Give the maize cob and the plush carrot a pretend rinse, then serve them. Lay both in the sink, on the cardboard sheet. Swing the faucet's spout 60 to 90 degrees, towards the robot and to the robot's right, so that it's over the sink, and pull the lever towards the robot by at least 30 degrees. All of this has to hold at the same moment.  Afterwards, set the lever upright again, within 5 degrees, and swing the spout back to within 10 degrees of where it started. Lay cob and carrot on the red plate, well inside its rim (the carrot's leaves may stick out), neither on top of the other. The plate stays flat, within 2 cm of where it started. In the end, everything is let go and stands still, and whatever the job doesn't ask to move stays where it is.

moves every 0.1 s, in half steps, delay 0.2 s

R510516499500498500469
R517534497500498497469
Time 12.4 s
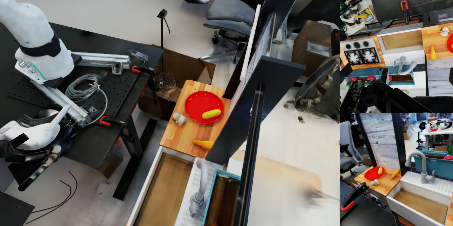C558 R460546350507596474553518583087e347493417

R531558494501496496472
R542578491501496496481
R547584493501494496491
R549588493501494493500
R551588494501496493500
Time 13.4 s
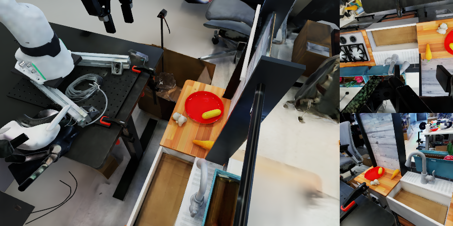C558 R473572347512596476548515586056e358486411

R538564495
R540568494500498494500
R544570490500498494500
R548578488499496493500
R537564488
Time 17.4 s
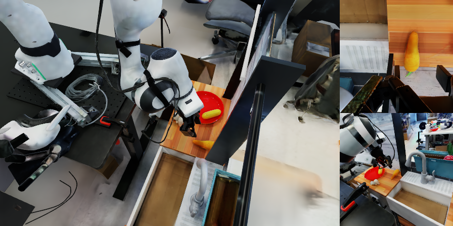C558 R525675339534593485532504595056e460528377

R541542487501494493500
R537536486501494493500
R534530488501494493500
R531524491501496493500
R528520491501496493500
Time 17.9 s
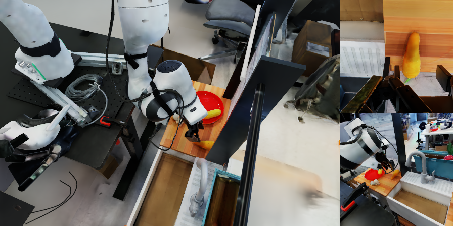C558 R528682338535593486530503595056e462535375

R527518493500496494500
R525516494500496494500
R525516494500498494500
R521510493501498496500e498516479
R520506494e497510477
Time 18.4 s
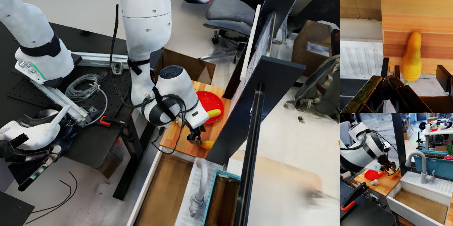C558 R531685337536592486529503596056e463539374

R516502493
R513498490
R511498491
R510498493
R508500494
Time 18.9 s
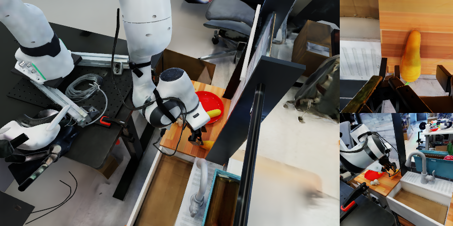C558 R532686337537592487529502596056e463541372

R504500496
R503502497
hold
hold
hold
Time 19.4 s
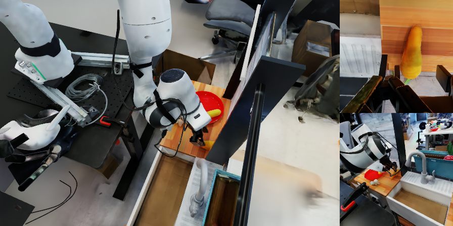C558 R533686337538592487528501596056e463541371

hold
hold
hold
R506514497
R513528496
R520542497
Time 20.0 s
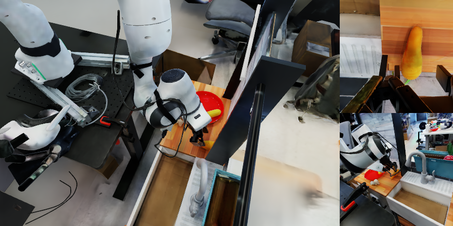C558 R533686336538592487528502596056e463542371

R524550496
R523548494
R523542494
R518532493
R517526494
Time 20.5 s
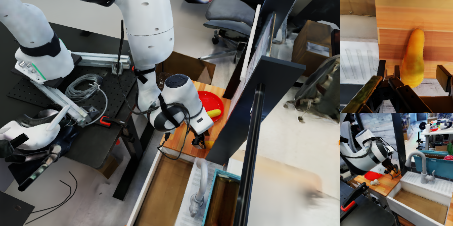C558 R536694336537592487529502596056e464548369

R516522496
R514520497
R511520497
R511518497
R507514499
